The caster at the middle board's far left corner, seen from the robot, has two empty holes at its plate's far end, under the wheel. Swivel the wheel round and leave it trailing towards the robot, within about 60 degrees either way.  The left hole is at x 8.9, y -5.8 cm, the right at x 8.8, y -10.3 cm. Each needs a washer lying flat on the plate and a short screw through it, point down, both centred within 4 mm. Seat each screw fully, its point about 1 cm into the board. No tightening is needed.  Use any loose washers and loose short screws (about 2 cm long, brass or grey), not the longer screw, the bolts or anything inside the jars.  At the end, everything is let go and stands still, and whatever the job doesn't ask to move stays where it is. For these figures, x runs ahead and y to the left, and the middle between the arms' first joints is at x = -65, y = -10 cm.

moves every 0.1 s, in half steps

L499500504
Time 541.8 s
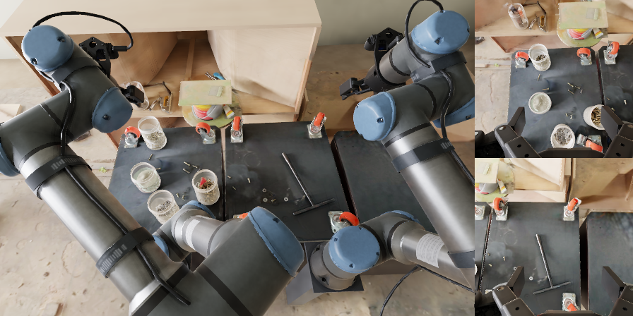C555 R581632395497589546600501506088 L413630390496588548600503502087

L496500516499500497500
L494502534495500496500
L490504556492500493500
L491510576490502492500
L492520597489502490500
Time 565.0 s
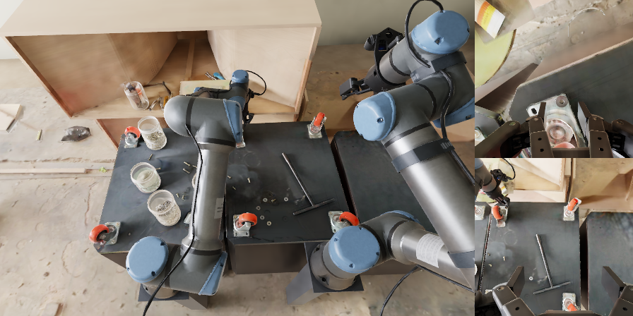C555 R581632395497589546600501506088 L497761483500600500594500466039

L502496501
L502496501
L502496501
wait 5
L548494486
L637484457
L675480441500498500500
L618486458
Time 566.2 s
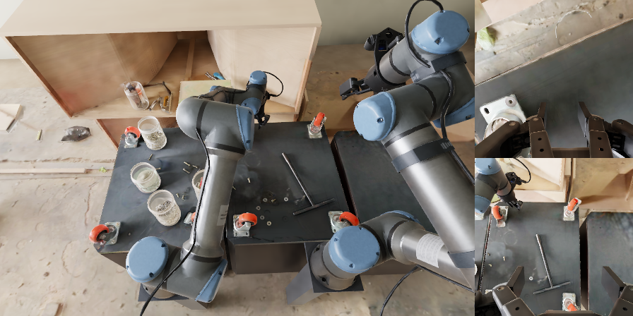C555 R581632395497589546600501506088 L518758477500600500594500466039

L533498485
hold
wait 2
L506502489
L529506457
L560510411
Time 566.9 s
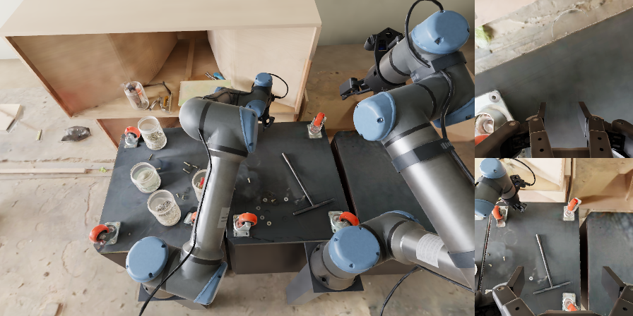C555 R581632395497589546600501506088 L523758471500600500594500467039

L588516360
L598516321
L598518287500498500500
L587516263
L568514252
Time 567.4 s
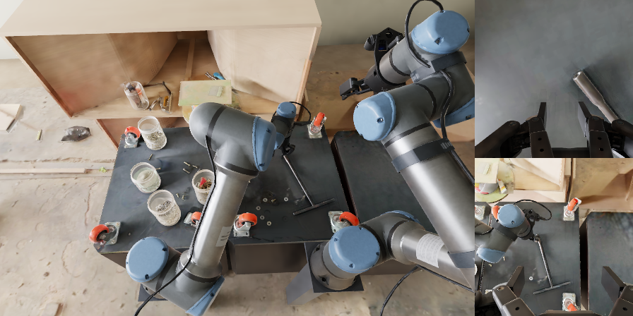C555 R581632395497589546600501506088 L543762428500600500595500467039

L546510253500498500500
L525506270
L507504300
L497502346
L494502402
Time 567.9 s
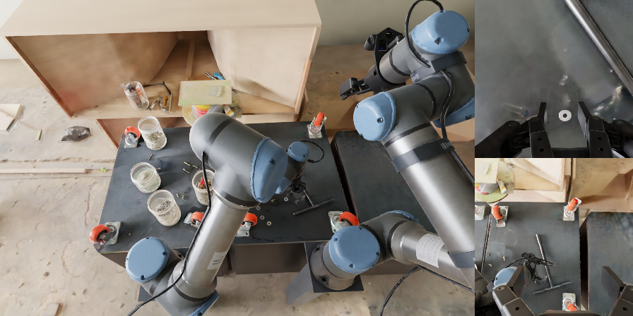C555 R581632395497589546600501506088 L547763383500600500595500468039

L497502456
L500502489
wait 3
L501512498
L500520500
L500520500
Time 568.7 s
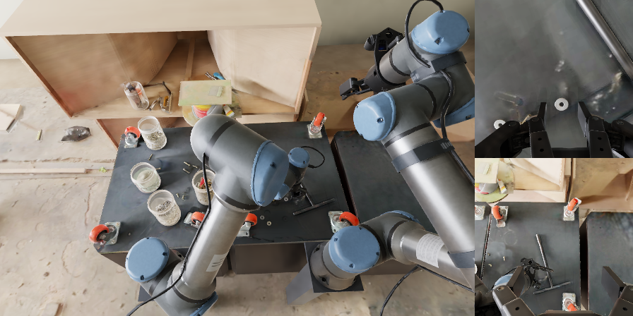C555 R581632395497589546600501506088 L546765380500600500595500468039

L500518500
L500518500
L500518500
L500512500
L500508500
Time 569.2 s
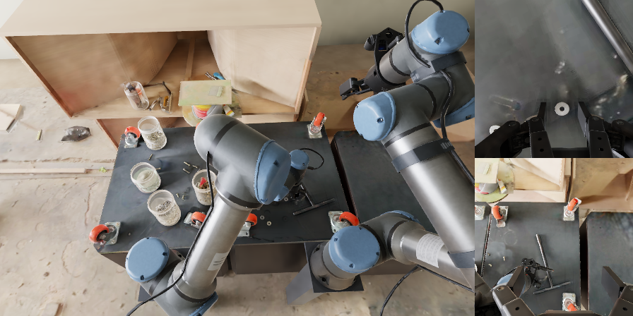C555 R581632395497589546600501506088 L546768380500600500595500468039

L500506500
L500506500
L500504500
L500504500
hold
L500502500500498500460
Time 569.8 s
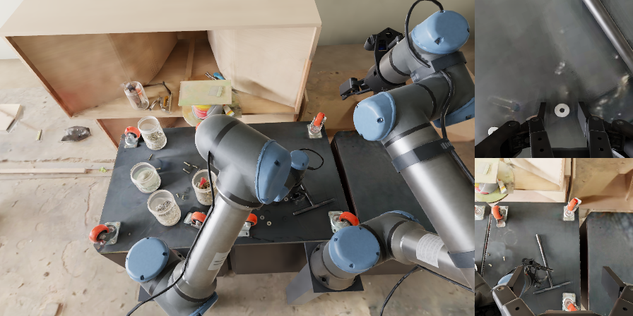C555 R581632395497589546600501506088 L546768380500600500595500468039

L500502500500498500460
L500502500500500500462
L498502499500500500479
L499500497500500500482
L499500497500500500482
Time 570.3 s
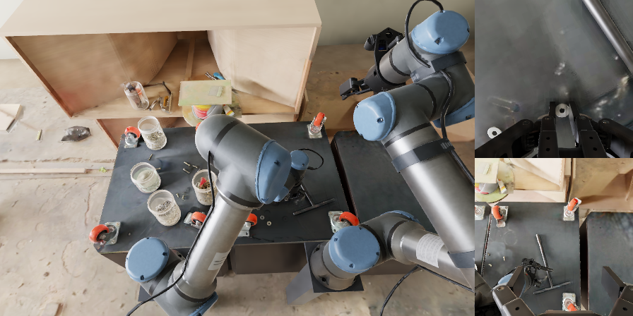C555 R581632395497589546600501506088 L547768380500600501595500469017

L500500500500500500482
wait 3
L500496500
L500492500
L500484500
L500476500
L500470500
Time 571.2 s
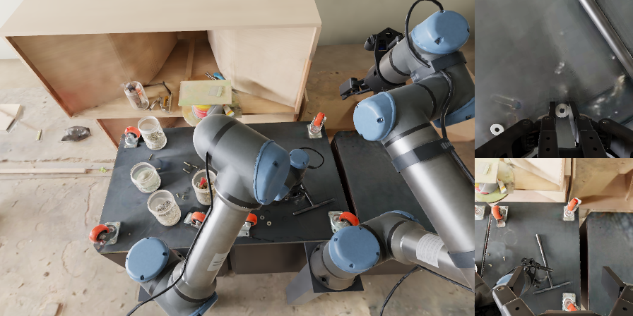C555 R581632395497589546600501506088 L547766380500600501595500469017

L500466500
L500476500
L500488500
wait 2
L501498515500498500490
L499494561500490500490
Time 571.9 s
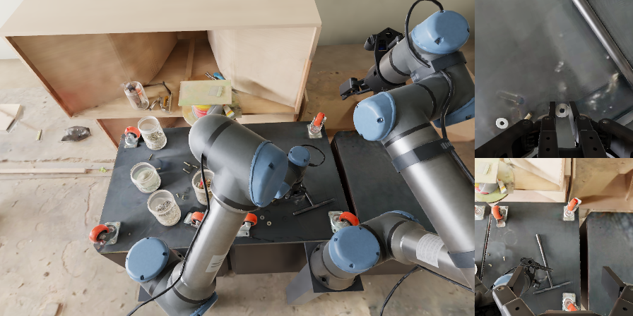C555 R581632395497589546600501506088 L547762381500600501595500470017

L495490630500478500490
L479486695500466500490
L458480742500456500490
L425474775500450500490
L393468787498448499490
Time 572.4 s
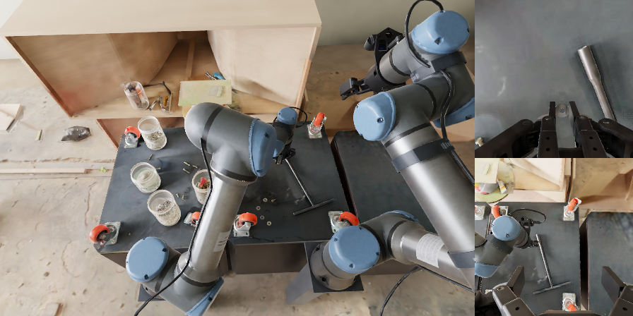C555 R581632395497589546600501506088 L538757429500600501600500499017

L419478685498466499490
L402476675498466499490
L378472677500464500490
L327458728500452500490
L334464680499458502490
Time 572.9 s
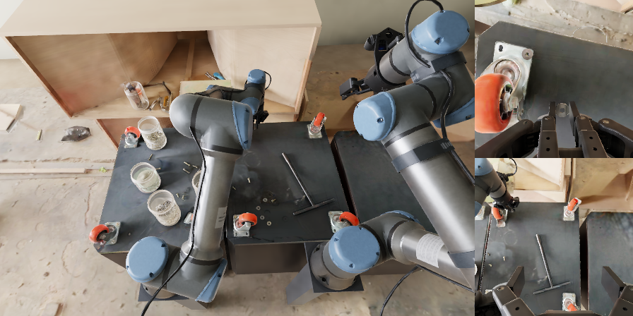C555 R581632395497589546600501506088 L510750474500600500596500529017

L362472632497468501490
L406484581500480500490
L457496535500492500490
L489502507
hold
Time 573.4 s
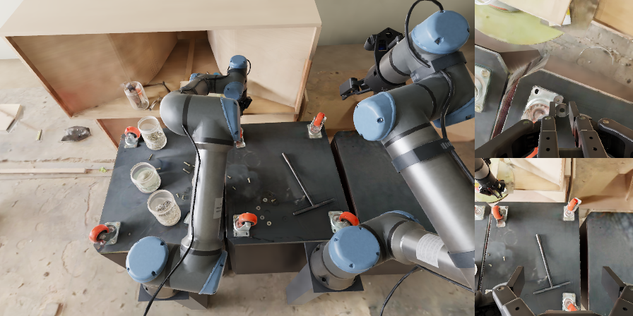C555 R581632395497589546600501506088 L495746488500600500592500540017

hold
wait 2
L480526491
L443568469
L425586455
L447552470
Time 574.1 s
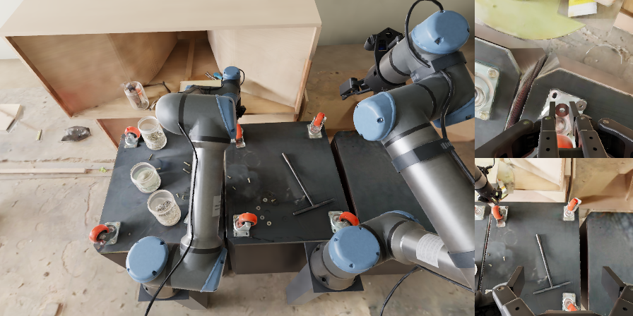C555 R581632395497589546600501506088 L486758483499600500592501540017

L481512493
L499494504
L499494504
L499494504
L499496502
hold
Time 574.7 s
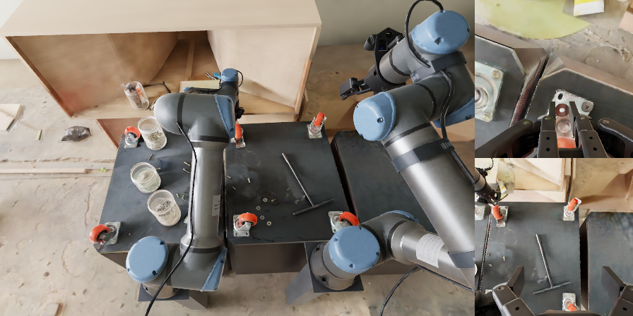C555 R581632395497589546600501506088 L485758482499600500592500540017

hold
hold
hold
R500500500500500500460 L499510502
R500500500500500500460 L499520502
R500500500500500500460 L499530502
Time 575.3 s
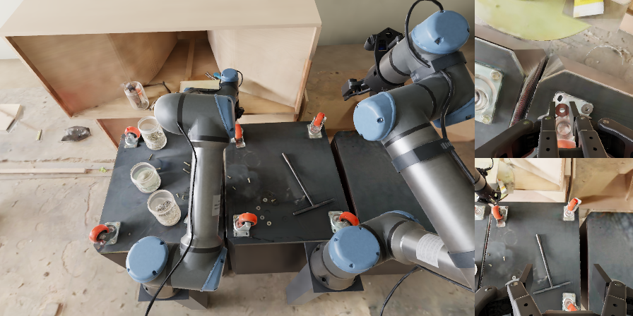C555 R581632395497589546600501506062 L485759483500600501592500540017

R500500500500500500460 L498534499
R500500500500500500469 L498526499
R500500500500500500475 L498524499
R500500500500500500490 L501524498
L501524498
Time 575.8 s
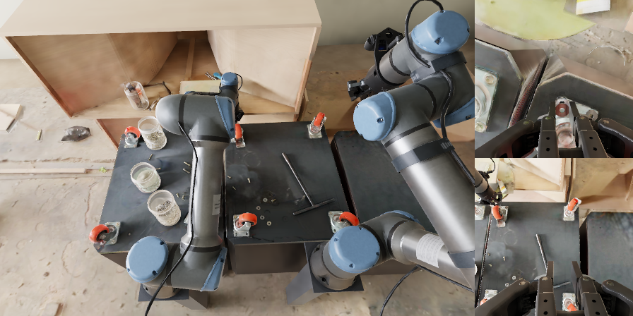C555 R581632395497589546600501506023 L485764483500600501592500540017

L501520498
L501518498
L501516498
L501514498
L501510498
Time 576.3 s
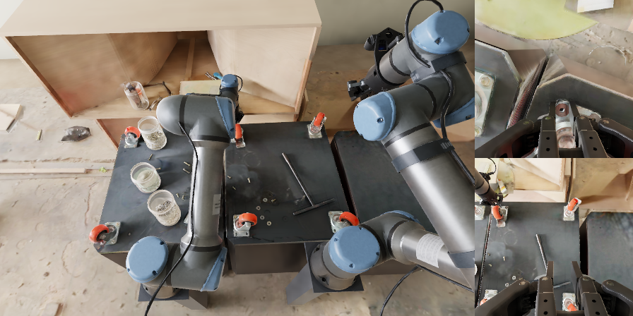C555 R581632395497589546600501506023 L485766483500600500592500540017

L501510498
L501508498
L501508498
L501506498498500499514
L501506498498500499509
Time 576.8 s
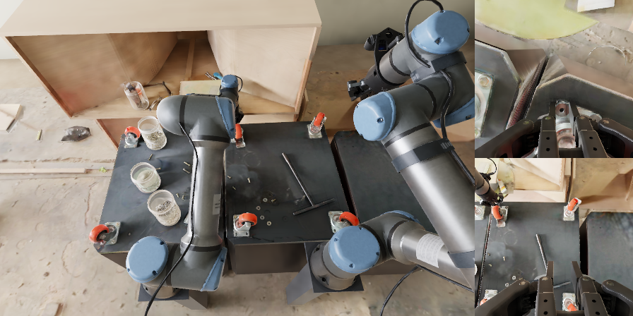C555 R581632395497589546600501506023 L485767483500600500592500540021

L501504498498500499509
hold
L500496500
L500490500
L500490500
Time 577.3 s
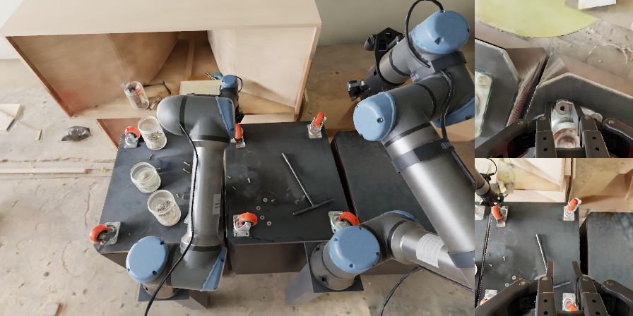C555 R581632395497589546600501506023 L485767483500600499592500540026

L499486502
L499484502
L499482502
L500484500
L500486500
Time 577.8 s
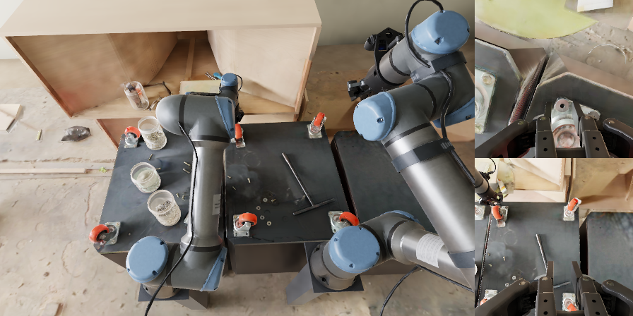C555 R581632395497589546600501506023 L485765483500600499592500540026

L500488500
L500490500
L500490500
L500490500
L500490500
